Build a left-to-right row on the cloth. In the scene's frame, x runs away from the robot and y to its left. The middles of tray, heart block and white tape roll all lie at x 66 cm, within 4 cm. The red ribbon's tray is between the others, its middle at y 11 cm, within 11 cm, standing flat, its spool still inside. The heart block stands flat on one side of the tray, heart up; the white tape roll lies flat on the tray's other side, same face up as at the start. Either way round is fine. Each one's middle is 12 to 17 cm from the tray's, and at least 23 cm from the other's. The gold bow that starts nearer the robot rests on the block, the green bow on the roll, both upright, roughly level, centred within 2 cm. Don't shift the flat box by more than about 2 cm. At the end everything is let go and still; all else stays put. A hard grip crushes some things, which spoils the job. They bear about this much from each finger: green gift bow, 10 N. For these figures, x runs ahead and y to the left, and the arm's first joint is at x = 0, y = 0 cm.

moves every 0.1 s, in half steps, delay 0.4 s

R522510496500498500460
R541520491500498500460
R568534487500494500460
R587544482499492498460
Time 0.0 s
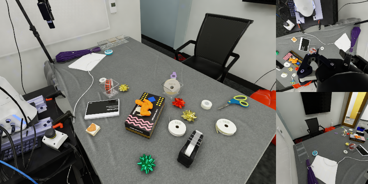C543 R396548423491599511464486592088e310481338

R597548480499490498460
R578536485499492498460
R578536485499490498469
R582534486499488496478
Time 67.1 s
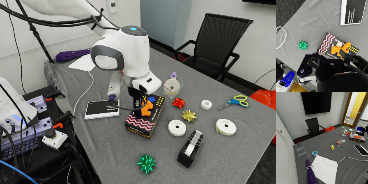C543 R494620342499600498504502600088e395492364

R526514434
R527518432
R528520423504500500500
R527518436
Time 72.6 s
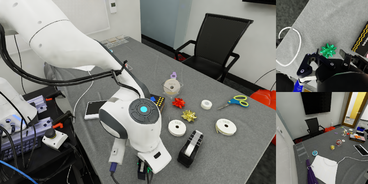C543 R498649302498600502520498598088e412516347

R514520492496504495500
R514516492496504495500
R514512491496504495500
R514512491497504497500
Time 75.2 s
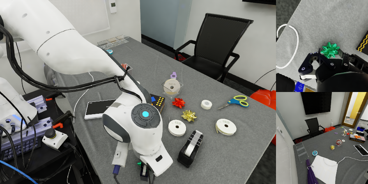C543 R500653301500600500521500598067e414520347

R496454501
R497424508
R490402514
R484402521
R480412527
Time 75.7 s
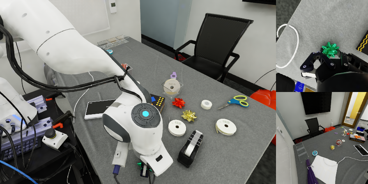C543 R500652301500600500521500598062e413518347

R477436524
R476458520
R477478513
R479490506
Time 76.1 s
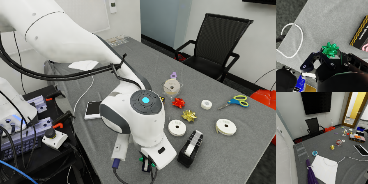C543 R502641302502600500521500598062e411513348

R482494503
R485496501
R490494502
R494494502
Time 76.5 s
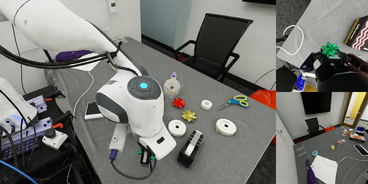C543 R501634305502600500521499598062e408508349

R499496503
hold
hold
hold
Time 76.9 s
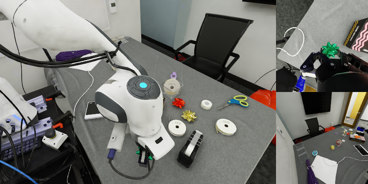C543 R499634305500600500521500598062e408507350

hold
R501482513
R498464524
R496438557
R492420585
R487424601
R483436603
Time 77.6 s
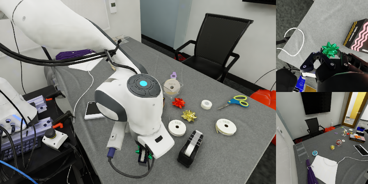C543 R499633306500600500521500598062e407506351

R481452597
R483472562
R484480560
R486484563
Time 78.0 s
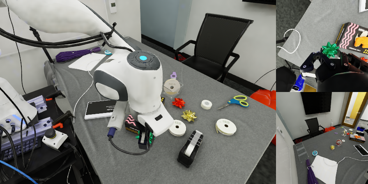C543 R500622320500600500521500598062e402500356

R486484576
R491486561
R493488567497498499500
R494490569
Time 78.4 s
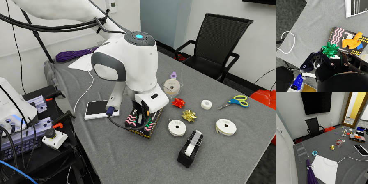C543 R498618331499600501521499598062e398495361

R494492579
R498494563
R500496566
R501496570
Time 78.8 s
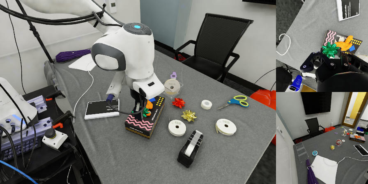C543 R496616342498600500521500598062e395492364

R501498581500498496500
R503498565500498494500
R503498570500498494500
R504498571500498494500
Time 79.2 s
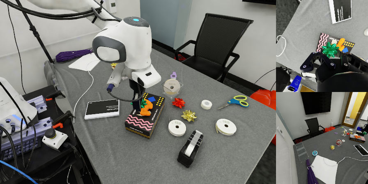C543 R494616353497600500521500598062e393491368

R504498584500498494500
R506498566498498494500
R506498571498500494500
R506500573500500494500
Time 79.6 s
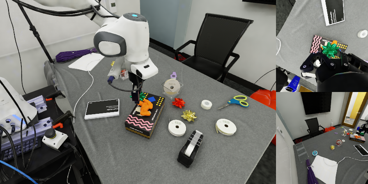C543 R493616365497600501520500598062e392490371

R504500584500500494500
R507500564500498494500
R507502570500498494500
R507502574500498494500
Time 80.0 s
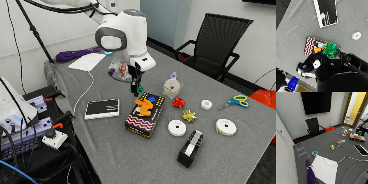C543 R492615376497600500520501598062e390490374

R507504585
R510504567
R512508570
R515514573
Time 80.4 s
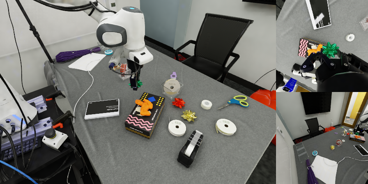C543 R491616387497600500519501598062e390490377

R516518586
R520518569
R523528572
R527536575
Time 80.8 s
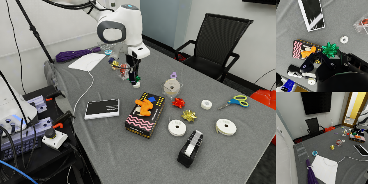C543 R489616398498600500518500598062e389490380

R528542586
R531538570
R531548570
R531558570
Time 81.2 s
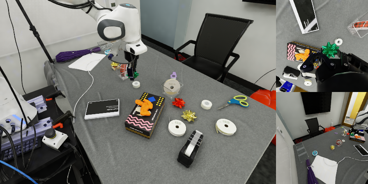C543 R486617409498600500518500598062e388491383

R530570574
R531558559
R531570554500498496500
R532574545
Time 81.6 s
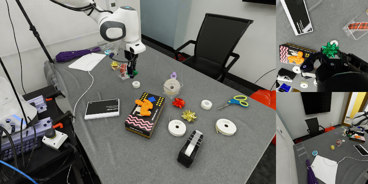C543 R486622418498600500518501598062e390494387

R532576544
R531576537
R531568531
R530560527505500496500
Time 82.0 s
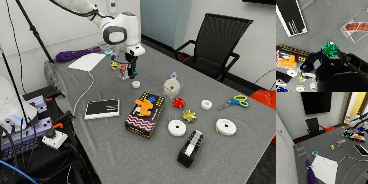C543 R485630426498600499517502598062e393499392

R530544523505500496500
R528538522505502496500
R527534520505502496500
R527534520505502496500
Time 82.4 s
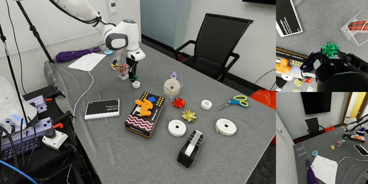C543 R486639428498600498517503599062e396504394

R527532520505502496500
R525532520507502495500
R525532520507502495500
R524530519507502497500
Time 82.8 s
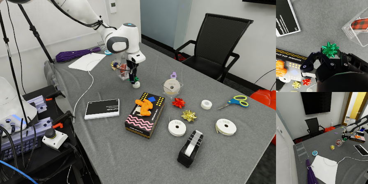C543 R486642428498600497517503599062e398506395

R524528519506502498500
R524524519506502498500
R524522519507502497500
R524518519507502497500
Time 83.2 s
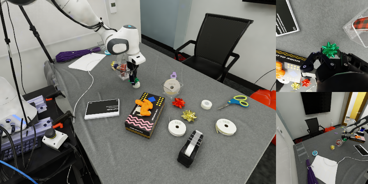C543 R486644428499600497517503599062e398507396

R524518519507502497500
R524516517507502497500
R524516517507502497500
R520516514
